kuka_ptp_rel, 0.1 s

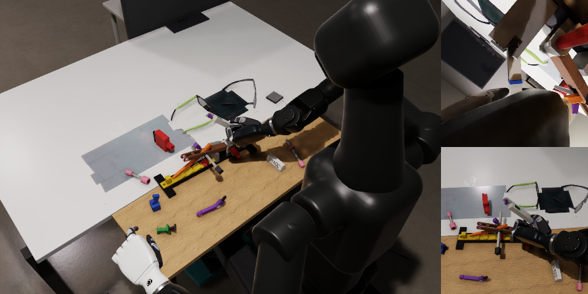R joints -72 -35 87 -19 -109 -25 28, 483 -20 127, 95 -5 -31, -16 77 -62, 16, tips -31 89 169, -32 131 175, -33 99 117, -52 101 114, -69 103 109. L joints 32 36 31 -36 12 4 -5, 277 395 163, 78 -40 -49, 63 44 64, 26, tips -7 87 173, -7 135 184, 6 98 122, 25 101 123, 44 103 122. Camera -267 552 1054, 55 -39 -74, -58 -81 0

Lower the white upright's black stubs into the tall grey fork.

R: PTP_REL {A1 -3.81, A2 2.25, A3 4.09, A4 1.00, A5 3.96, A6 -0.15, A7 1.50}
R: GRIP(0.0)
L: GRIP(28.8)
